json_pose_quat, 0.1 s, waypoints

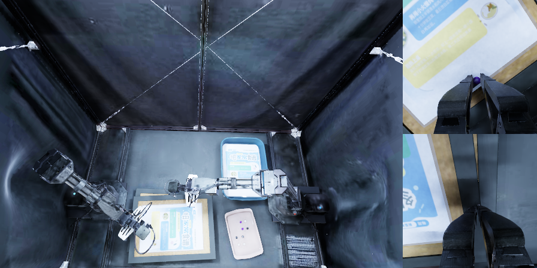R 27 36 57, 1 13 -99, 100 -5 0, 0. L -135 262 56, -19 -30 -94, -84 54 0, 9. Camera -211 11 1238, 44 -2 -90, 2 -100 3
{"right": {"position": [0.027, 0.036, 0.057], "rotation": [0.043, -0.722, -0.688, -0.048], "gripper": 0.000}, "left": {"position": [-0.135, 0.262, 0.056], "rotation": [0.156, 0.474, -0.862, 0.086], "gripper": 0.009}}

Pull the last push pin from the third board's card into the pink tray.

{"right": {"position": [0.027, 0.033, 0.049], "rotation": [0.037, -0.722, -0.690, -0.040]}, "left": {"position": [-0.137, 0.262, 0.068], "rotation": [0.154, 0.472, -0.864, 0.084], "gripper": 0.000}}
